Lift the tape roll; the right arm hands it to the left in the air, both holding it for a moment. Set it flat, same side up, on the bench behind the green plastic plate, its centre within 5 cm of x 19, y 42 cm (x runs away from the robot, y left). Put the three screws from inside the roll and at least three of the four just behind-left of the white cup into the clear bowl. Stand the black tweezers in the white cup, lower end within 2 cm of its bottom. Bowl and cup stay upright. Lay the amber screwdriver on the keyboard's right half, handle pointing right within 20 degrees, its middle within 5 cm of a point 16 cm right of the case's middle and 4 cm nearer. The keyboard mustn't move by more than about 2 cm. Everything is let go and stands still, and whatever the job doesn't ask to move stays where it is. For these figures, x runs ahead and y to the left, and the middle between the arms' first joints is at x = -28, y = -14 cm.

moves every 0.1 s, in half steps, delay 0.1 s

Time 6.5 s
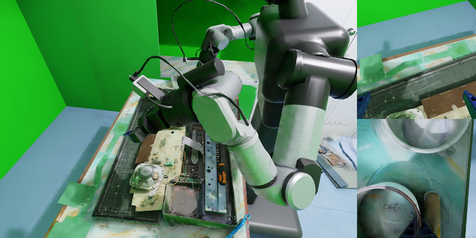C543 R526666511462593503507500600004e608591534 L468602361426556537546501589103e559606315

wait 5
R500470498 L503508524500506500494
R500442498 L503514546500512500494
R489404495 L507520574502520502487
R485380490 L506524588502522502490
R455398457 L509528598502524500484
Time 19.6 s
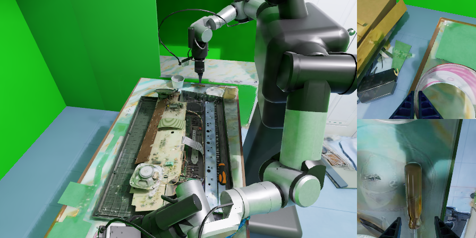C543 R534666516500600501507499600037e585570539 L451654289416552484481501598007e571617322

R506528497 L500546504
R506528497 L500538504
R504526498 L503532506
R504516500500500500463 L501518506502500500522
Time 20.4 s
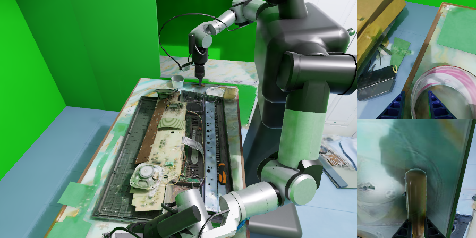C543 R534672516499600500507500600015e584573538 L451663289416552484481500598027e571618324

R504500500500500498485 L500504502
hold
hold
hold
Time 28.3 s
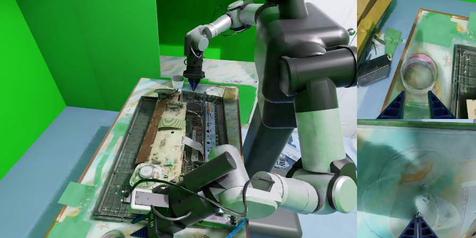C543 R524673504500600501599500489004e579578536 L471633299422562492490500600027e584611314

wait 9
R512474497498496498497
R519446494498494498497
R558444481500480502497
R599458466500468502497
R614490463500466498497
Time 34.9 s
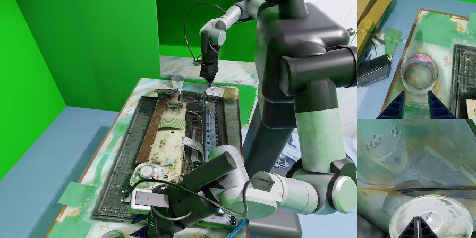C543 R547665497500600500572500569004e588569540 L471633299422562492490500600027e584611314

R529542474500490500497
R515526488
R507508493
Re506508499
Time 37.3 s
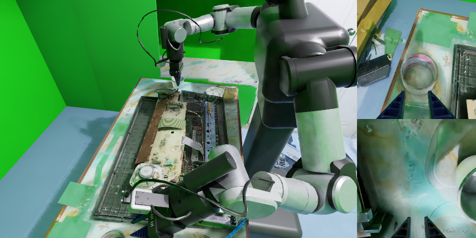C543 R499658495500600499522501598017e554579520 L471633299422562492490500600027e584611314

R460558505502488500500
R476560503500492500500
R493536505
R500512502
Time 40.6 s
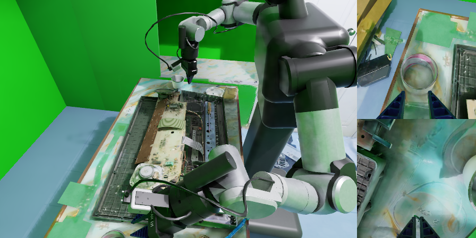C543 R519656497496600498462500593007e570573533 L471633299422562492490500600027e584611314

R624498496502510496494e576480531
R616506497502510496494
R608514496500508496494
R578534497500508498494
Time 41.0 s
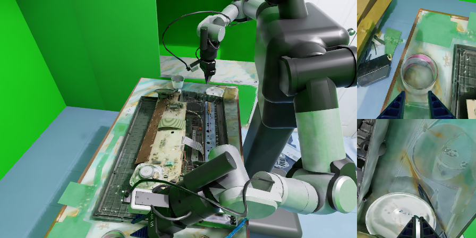C543 R544657496498600499470500595007e584569539 L471633299422562492490500600027e584611314

R554552498502506498494
R536558496
R523558493498502496494
R512534499
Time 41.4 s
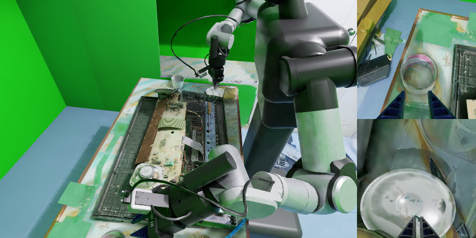C543 R554667496499600500474500596007e589570540 L471633299422562492490500600027e584611314

R504512502
hold
hold
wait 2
R498500498500500500514
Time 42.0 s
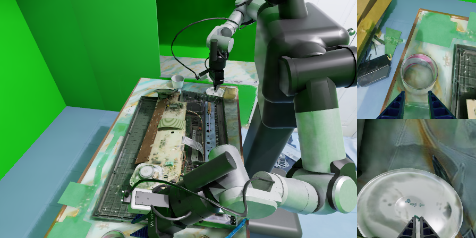C543 R555670496500600499475501597007e590572539 L471633299422562492490500600027e584611314

R498498500500500500511
R500496500500500500508
R498496500
R494470501500502502500
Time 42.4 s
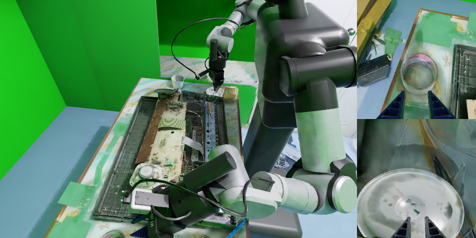C543 R555670496500600499475501597017e589572539 L471633299422562492490500600027e584611314

R488446501500504504500
R452434504501506508500
R424432505499510510500
R392456510499512512500
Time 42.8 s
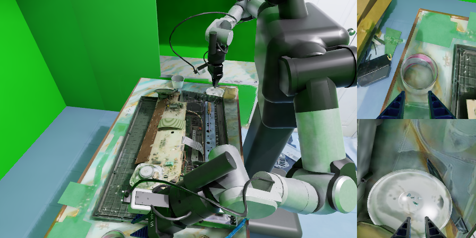C543 R550660496498600499478501598017e588568539 L471633299422562492490500600027e584611314

R379484512501510512500
R376496508499510510500
R376496510499512510500
R376496510499512510500e442544468
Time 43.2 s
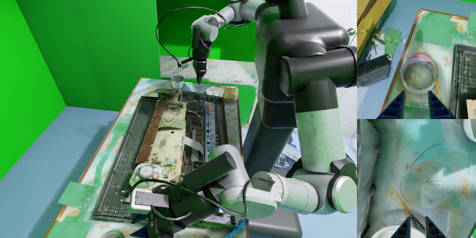C543 R526657498491600499486500599017e578572536 L471633299422562492490500600027e584611314

R376496510499510510500e439542463
R378496510499512510500
R378496510499512510500
R386502509499512508500
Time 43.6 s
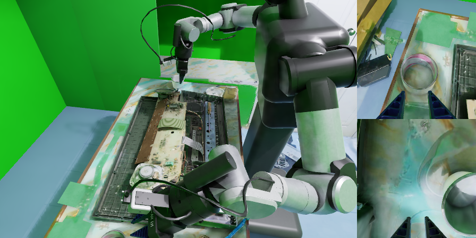C543 R501657500483599499493499600017e565580528 L471633299422562492490500600027e584611314

R390508511499512508500
R420528507499510506500
R446546506499510506500
R470554503500506504500
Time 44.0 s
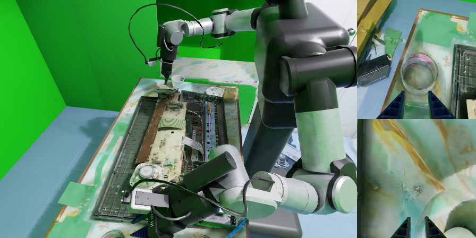C543 R481661501478597500500500600017e555583519 L471633299422562492490500600027e584611314

R482554502500504504500
R494534501
R500510502
hold
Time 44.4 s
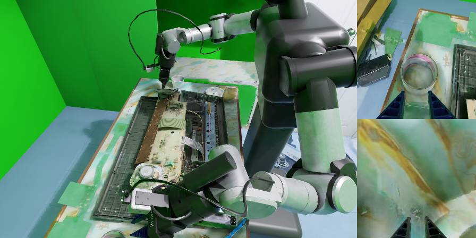C543 R478669501476597501502500600017e553587515 L471633299422562492490500600027e584611314

hold
R498498498
R498498498
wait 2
R498506498
R496514498
R498520500
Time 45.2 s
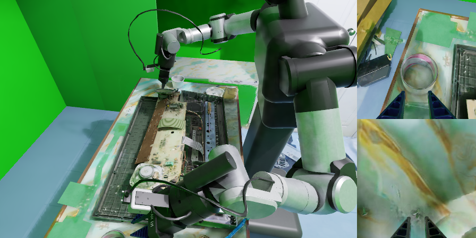C543 R477670501475597500502500600017e553587515 L471633299422562492490500600027e584611314

R500522502
R502514502500500498483
R504508504500502498483
R502504502500502498495
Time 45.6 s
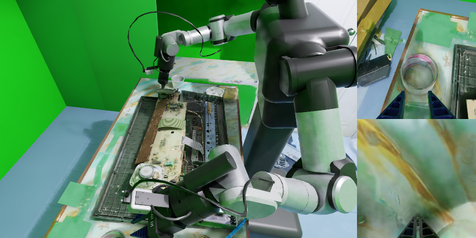C543 R477673501475597500502500600005e552588513 L471633299422562492490500600027e584611314

hold
R504502500
R504502502
R504502502
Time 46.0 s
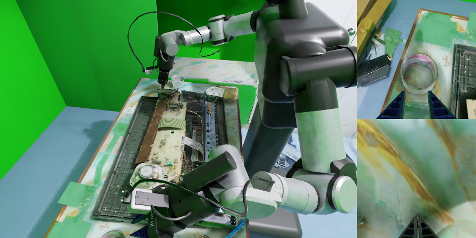C543 R477673501476597500503501600004e552588513 L471633299422562492490500600027e584611314

R504502502
R502502502
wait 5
R506476501
R510448501502498498497
R528420495502494496497
R549406488500492496497
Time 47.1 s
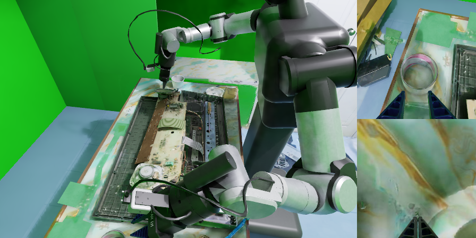C543 R480667501479598501502500600004e554586516 L471633299422562492490500600027e584611314

R581438487500492496497
R607476484501492494497
R623496482501490490497
R619494480499490492497
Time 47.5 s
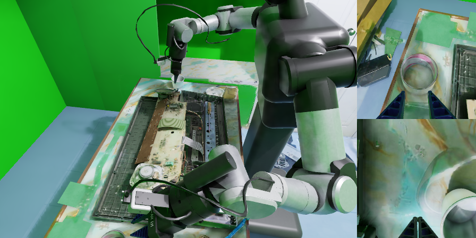C543 R499657499484599500498499600004e563580527 L471633299422562492490500600027e584611314

R619496482499492492497e569496536
R621498482501492492497e566494533
R619496482501492494497
R619496484501490494497
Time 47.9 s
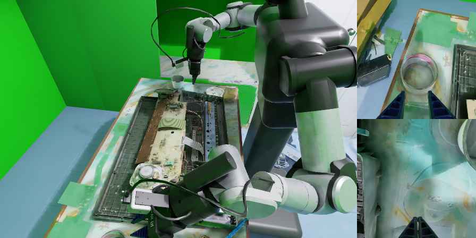C543 R525657496491600500493500600004e577578535 L471633299422562492490500600027e584611314

R615504483499492492497
R607512484499492492497
R577532487499492494497
R551550492500494496497
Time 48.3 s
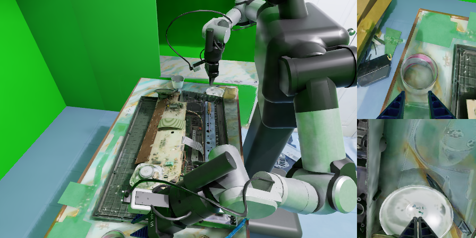C543 R548659493497600500488500599004e587574539 L471633299422562492490500600027e584611314

R531556492500496496497
R521558493e511548489
R506534497e507534493
R500508498
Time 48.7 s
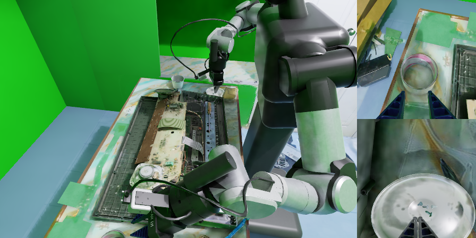C543 R555670492500600500485500599004e591580538 L471633299422562492490500600027e584611314

R492498501
R494498499
R492498499
R492498499
R494498501
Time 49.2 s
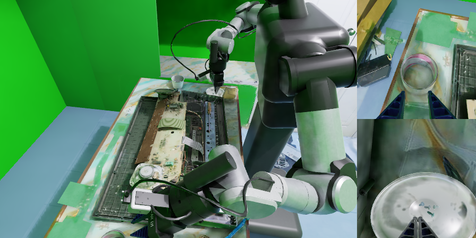C543 R555670492500600500485500599004e591581538 L471633299422562492490500600027e584611314

hold
hold
hold
R498500500500500500514
R498498500500500498514
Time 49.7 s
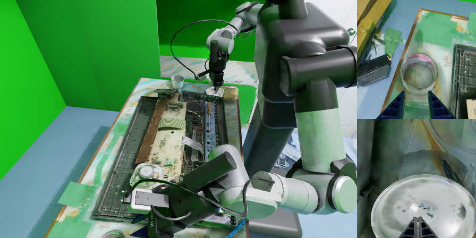C543 R554670492500600500485500599005e591581538 L471633299422562492490500600027e584611314

R500498500500500498510
R502498500
R496468500500498502500
R490440501
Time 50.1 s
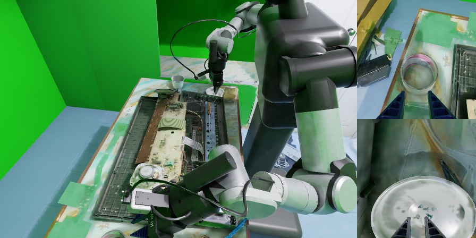C543 R554669492500600499485500599017e590580538 L471633299422562492490500600027e584611314

R446434506499494508500
R409438513497492510500
R379464520499494512500
R367488519499494512500
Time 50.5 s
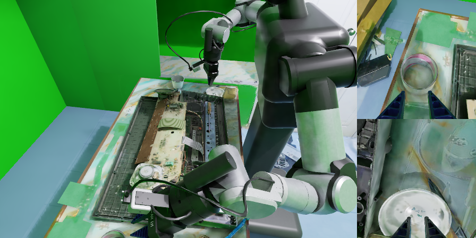C543 R541657494494600498480501598017e586575538 L471633299422562492490500600027e584611314

R371498519497496508500
R371500519497496508500
R371500519497496508500
R371500519497496508500
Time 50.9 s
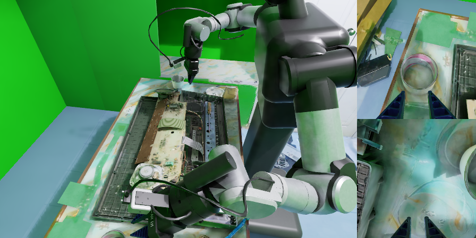C543 R514656497487599496475501597017e573581532 L471633299422562492490500600027e584611314

R371504519497496508500e432524451
R375508518499496508500e431520444
R407526513497498506500
R435542510497498506500
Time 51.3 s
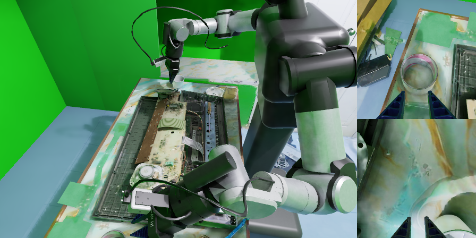C543 R488658501480598494470500595017e560585523 L471633299422562492490500600027e584611314

R467560508498498504500
R480562502
R496540500
R502514500
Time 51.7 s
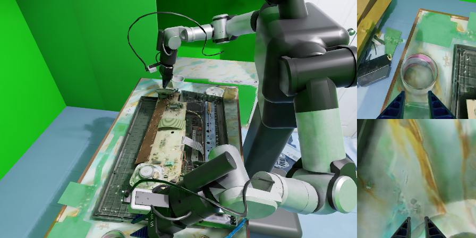C543 R480668502477597492469500595017e556589517 L471633299422562492490500600027e584611314

hold
hold
hold
R502508498
R504516498
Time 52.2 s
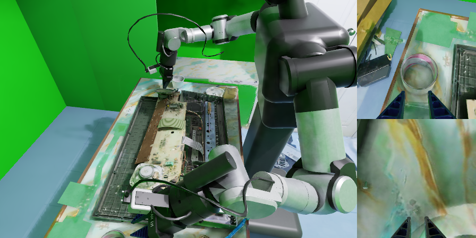C543 R480669502477597492469500595017e556590516 L471633299422562492490500600027e584611314

R504520498
R502522500
R502514500500498500483
R504506502500498500483
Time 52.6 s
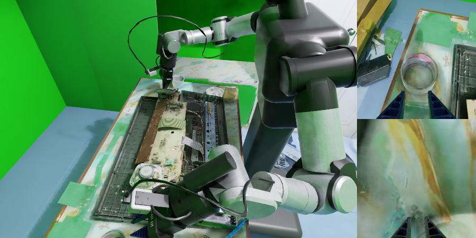C543 R480672502477597492469500595011e555591516 L471633299422562492490500600027e584611314

R502502500500500500495
hold
hold
hold
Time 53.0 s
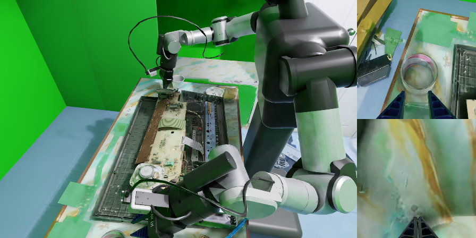C543 R480673502477597492468500595004e556590516 L471633299422562492490500600027e584611314

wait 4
R506474501502498498497
R510448501502496496497
R526418497502492498497
R547406492504490496497
R583440488503488494497
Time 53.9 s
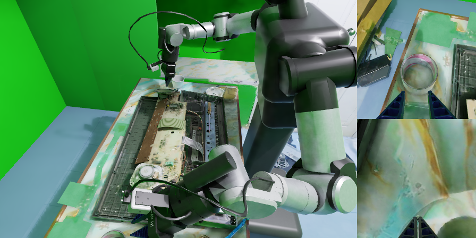C543 R486662502481598493465500594004e559587521 L471633299422562492490500600027e584611314

R607476484504486496497
R623496486505486491497
R621494484503486492497
R621496486503486494497
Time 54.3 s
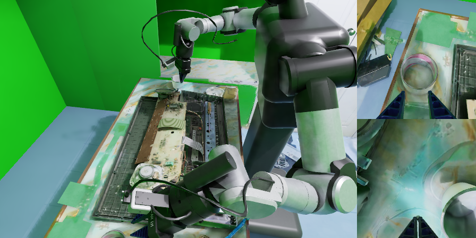C543 R508657499487599495458499591004e571582531 L471633299422562492490500600027e584611314

R621496486503486494497
R621496484503486494497e565482525
R619496486503486494497e563478521
R613504487505488491497
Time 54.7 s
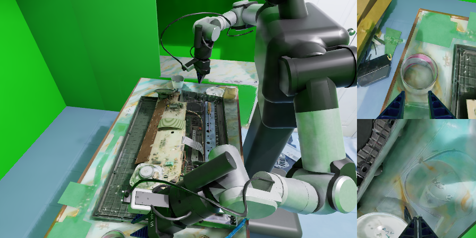C543 R534656497493600496449500586004e585578537 L471633299422562492490500600027e584611314

R605512488505488493497
R577534491503488494497
R554550494501490494497
R532556494500494496497
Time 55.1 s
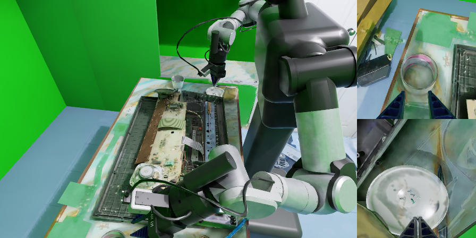C543 R553662495498600499443499582004e593576539 L471633299422562492490500600027e584611314

R522558495502496496497
R508534497
R502508498
R496500502
